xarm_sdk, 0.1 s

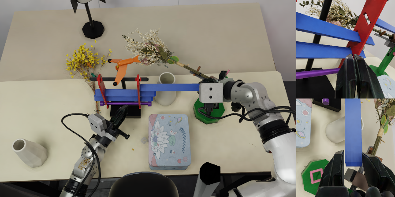R 356 -171 212, 51 52 -69, 82 -4 58, 21. L 334 57 140, 79 -59 17, -61 -70 37, 0. Camera -9 -3 864, 46 -2 -89, -5 -100 -1
right.set_servo_cartesian([356.2, -170.7, 211.7, 140.1, -26.3, 107.9])
right.set_gripper_position(222)
left.set_servo_cartesian([334.4, 56.9, 139.5, 65.1, -65.8, 76.0])
left.set_gripper_position(0)

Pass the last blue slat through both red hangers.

right.set_servo_cartesian([360.2, -175.2, 203.5, 139.9, -28.4, 108.4])
right.set_gripper_position(0)
left.set_servo_cartesian([340.4, 48.8, 143.4, 67.7, -60.8, 73.1])
